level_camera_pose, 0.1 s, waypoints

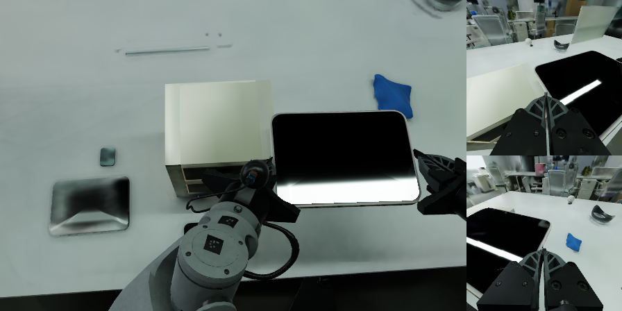R 320 631 260, -33 55 77, 92 0 39, 0. L 68 632 249, 35 54 76, 91 -1 -41, 0. Camera 879, 2 93 38, 100 -2 0
R580658315467555577592500539000 L517658312535554576591499459000

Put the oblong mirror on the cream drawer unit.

R562653317459553575589503546000 L510653315542554573587498451000
